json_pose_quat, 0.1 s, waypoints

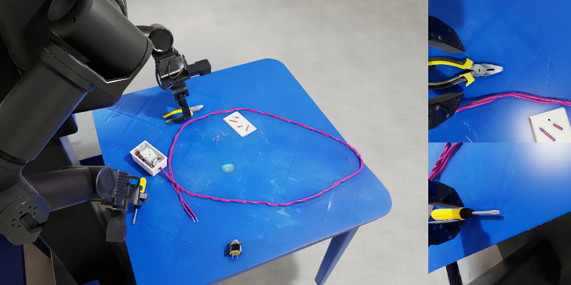R -14 -86 23, 20 41 -89, -90 44 0, 21. L 242 224 15, 14 5 -99, 0 -100 -6, 68. Camera -17 -745 1040, 23 59 -77, 93 -36 0
{"right": {"position": [-0.014, -0.086, 0.023], "rotation": [0.199, -0.515, 0.825, 0.124], "gripper": 0.021}, "left": {"position": [0.242, 0.224, 0.015], "rotation": [0.028, -0.997, 0.003, -0.069], "gripper": 0.068}}

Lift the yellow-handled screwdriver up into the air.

{"right": {"position": [-0.014, -0.087, 0.023], "rotation": [0.197, -0.516, 0.824, 0.123], "gripper": 0.000}, "left": {"position": [0.243, 0.223, 0.015], "rotation": [0.022, -0.997, -0.001, -0.070]}}
